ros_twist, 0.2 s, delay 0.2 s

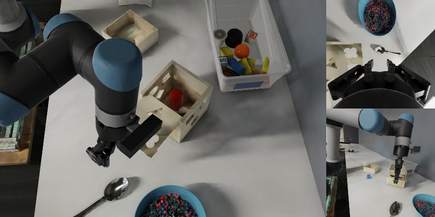R 439 -377 178, -17 -19 -97, -65 -72 26, 45. Camera 542 -604 841, 2 45 -89, 100 -6 -1

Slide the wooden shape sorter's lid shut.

twist: {linear: {x: 0.008, y: 0.015, z: -0.054}, angular: {x: 0.00, y: 0.00, z: 0.00}}
gripper: {position: 0.045}
